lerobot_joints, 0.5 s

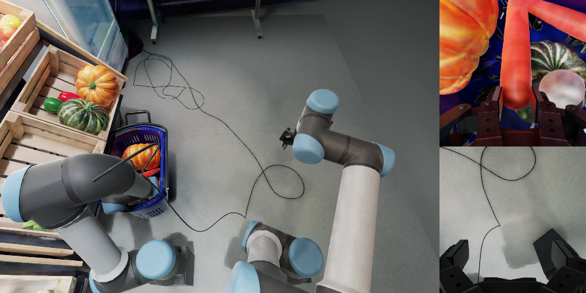R joints -204 -117 115 -90 -90 18, 333 -249 630, 3 -2 -100, -66 -75 -1, 85. L joints -162 -69 141 -180 -96 78, 388 484 299, 32 -1 -95, -83 -49 -28, 29. Camera -96 24 1362, 54 1 -84, -1 -100 -2
{"right_j1.pos": -204.0, "right_j2.pos": -117.3, "right_j3.pos": 115.3, "right_j4.pos": -90.2, "right_j5.pos": -90.0, "right_j6.pos": 17.6, "right_grip.pos": 100, "left_j1.pos": -162.5, "left_j2.pos": -68.8, "left_j3.pos": 141.4, "left_j4.pos": -180.5, "left_j5.pos": -96.5, "left_j6.pos": 77.5, "left_grip.pos": 34}

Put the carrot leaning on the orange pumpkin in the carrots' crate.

{"right_j1.pos": -204.0, "right_j2.pos": -117.3, "right_j3.pos": 115.3, "right_j4.pos": -90.2, "right_j5.pos": -90.0, "right_j6.pos": 17.6, "right_grip.pos": 100, "left_j1.pos": -161.8, "left_j2.pos": -70.5, "left_j3.pos": 139.9, "left_j4.pos": -177.9, "left_j5.pos": -96.6, "left_j6.pos": 77.5, "left_grip.pos": 0}
